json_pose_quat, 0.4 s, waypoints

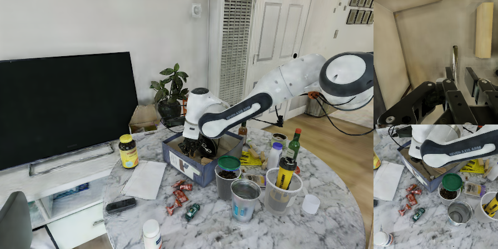R 811 70 56, 21 -2 -98, -23 -97 -2, 23. Camera 267 607 601, 65 -62 -45, -70 -71 -2
{"arm": {"position": [0.811, 0.070, 0.056], "rotation": [0.000, -0.988, 0.115, -0.105], "gripper": 0.023}}

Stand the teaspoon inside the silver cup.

{"arm": {"position": [0.818, 0.069, 0.015], "rotation": [-0.009, -0.987, 0.124, -0.103], "gripper": 0.022}}
